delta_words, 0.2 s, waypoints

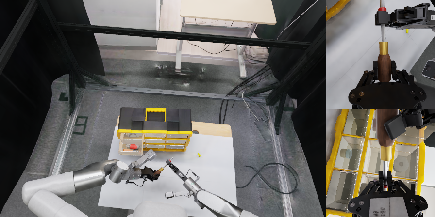R 54 1161 307, -69 9 72, -18 -98 -5, 7. L -13 1165 249, 65 75 15, 59 -37 -72, 24. Camera 1346, 2 87 49, 100 -2 0

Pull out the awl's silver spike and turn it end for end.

R left 6 down 2 near 5 tipaway 0 close 7 L right 0 tipaway 0 close 24
